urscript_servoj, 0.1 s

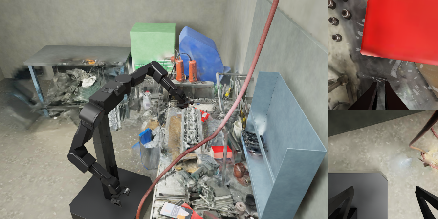R joints 23 8 -3 -79 -7 4 30, 313 -271 -328, 44 0 -90, 0 -100 0, 99. L joints 83 -76 -110 96 82 18 -49, 518 490 21, 31 14 -94, -11 -98 -19, 10. Torso joints 12. Base. Camera 982 -1189 1214, -30 77 -56, 93 36 0
servoj([0.3952, 0.1439, -0.0460, -1.3751, -0.1298, 0.0698, 0.5320]) # right
rq_move(2) # right
servoj([1.4425, -1.3328, -1.9143, 1.6799, 1.4231, 0.3119, -0.8494]) # left
rq_move(230) # left
set_torso([0.012])
set_base([0.000, 0.000, 0.0000])

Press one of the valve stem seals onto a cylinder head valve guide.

servoj([1.4530, -1.3365, -1.9124, 1.6873, 1.4230, 0.3084, -0.8967]) # left
rq_move(243) # left
set_base([0.000, 0.000, -0.0001])
